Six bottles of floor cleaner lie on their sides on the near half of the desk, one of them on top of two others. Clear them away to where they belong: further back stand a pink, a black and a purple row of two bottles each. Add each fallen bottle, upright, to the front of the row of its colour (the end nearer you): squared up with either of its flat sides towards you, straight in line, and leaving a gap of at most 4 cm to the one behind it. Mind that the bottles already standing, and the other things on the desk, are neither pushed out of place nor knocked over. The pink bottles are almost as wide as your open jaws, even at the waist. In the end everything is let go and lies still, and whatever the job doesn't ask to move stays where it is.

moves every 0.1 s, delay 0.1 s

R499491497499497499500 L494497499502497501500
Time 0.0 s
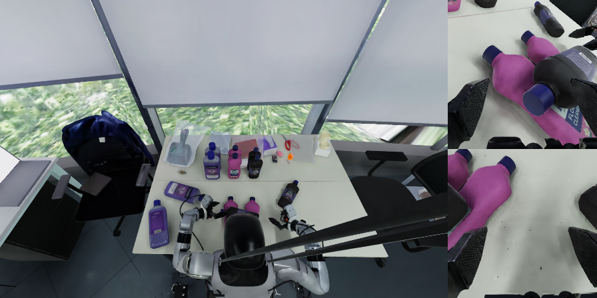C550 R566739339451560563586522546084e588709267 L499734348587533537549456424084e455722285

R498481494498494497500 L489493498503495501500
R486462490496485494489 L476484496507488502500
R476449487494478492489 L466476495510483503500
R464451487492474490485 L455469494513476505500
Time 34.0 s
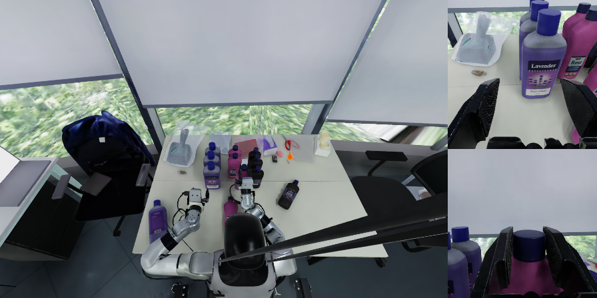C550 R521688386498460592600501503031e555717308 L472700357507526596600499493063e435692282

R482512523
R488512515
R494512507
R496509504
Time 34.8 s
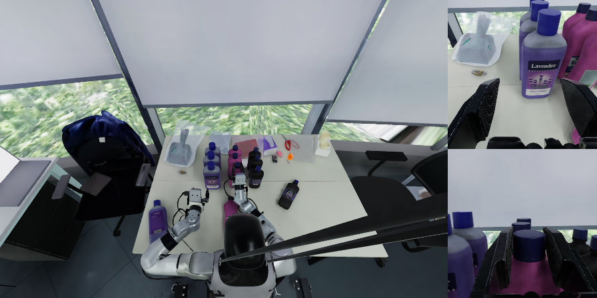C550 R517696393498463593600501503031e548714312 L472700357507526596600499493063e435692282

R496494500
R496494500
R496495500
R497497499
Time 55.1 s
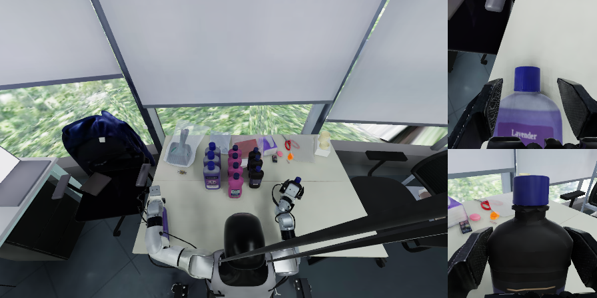C550 R595715372561506579579499439073e572722289 L409735358468578553594520528056e438691293

hold
R499497500500499500490
R499493500
R490489502501496500490
R481488503502493500490
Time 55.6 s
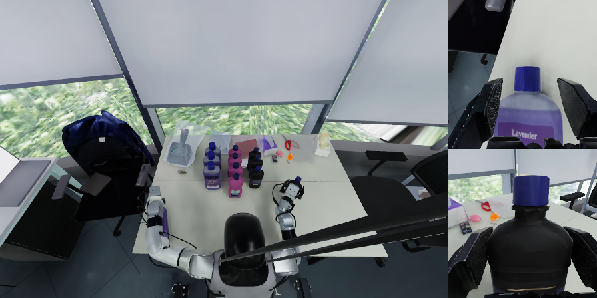C550 R594713372560505580580498440072e572722289 L409735358467578553594520529056e438691293

R463490505504486499490
R449493506505480498490
R440497506506475498490
R436497506507474499490
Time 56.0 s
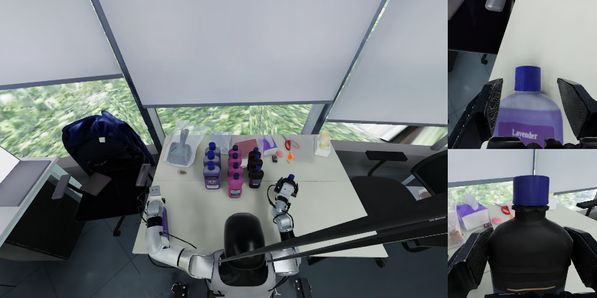C550 R580710374543500590590499457072e572722289 L409735358467578553594520529056e438691293

R436498506508474500490
R436498505508474500490
R442500505506477501490
R448503505504480501490
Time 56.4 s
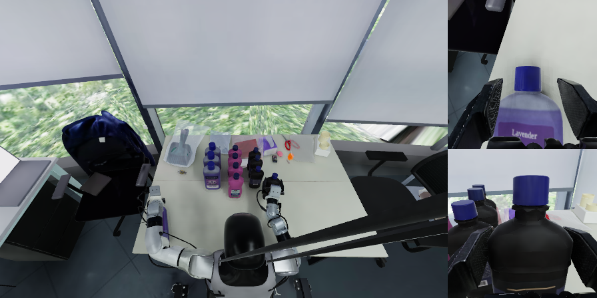C550 R559708376515491599599500485072e571723288 L409735358467578553594520529056e438691293

R459506505502486502490
R469509504502491502490
R481513503500496502490
R488515502
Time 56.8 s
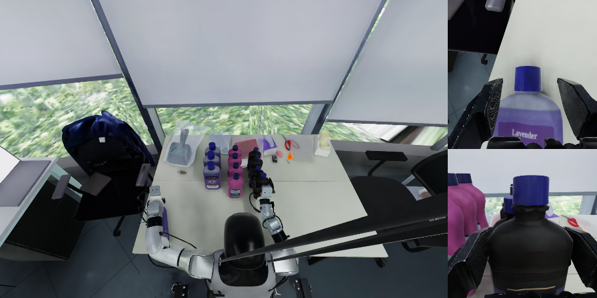C550 R548711377503490599600501497072e569724289 L409735358467578553594520529056e438691293

R493510501
R494506500
R495503499
R495502499
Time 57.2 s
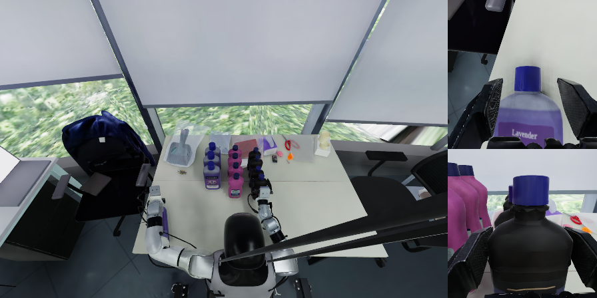C550 R548713378503489599600500497072e568724289 L409735358467578553594520529056e438691293

R496502499
R496502499
R497502499
hold
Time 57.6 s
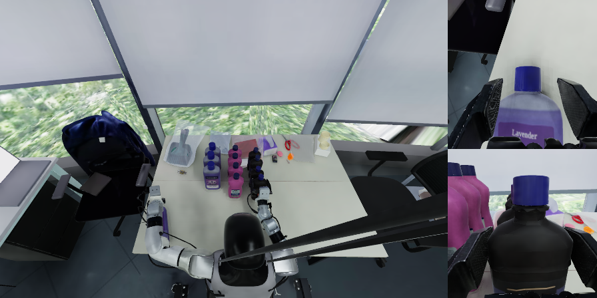C550 R547714378502489599600502498072e567724289 L409735358467578553594520529056e438691293

hold
hold
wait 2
R500503498502500499490 L496509504
R500506495504500499490 L493519508
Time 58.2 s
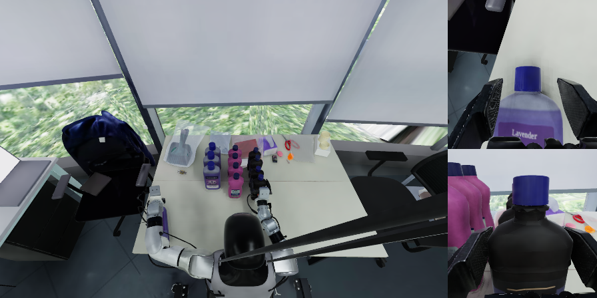C550 R547714377502489599600502498072e567725288 L409735358468578554594519529056e438692294

R500508496504500500490 L488528509
R500508498 L486530508
R499505500 L487529506
R500505500 L486525504498500502500
